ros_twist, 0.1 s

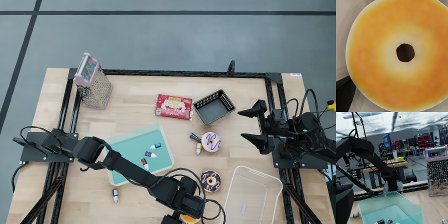R 32 -225 233, 3 98 18, 99 0 -15, 80. L -223 -40 16, -13 -28 -95, -91 41 1, 78. Camera -292 20 1024, 42 1 -91, 2 -100 0

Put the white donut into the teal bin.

right_twist: {linear: {x: 0.000, y: 0.000, z: 0.000}, angular: {x: 0.00, y: 0.00, z: 0.00}}
right_gripper: {position: 0.080}
left_twist: {linear: {x: -0.001, y: -0.004, z: 0.002}, angular: {x: -0.03, y: 0.02, z: 0.00}}
left_gripper: {position: 0.065}
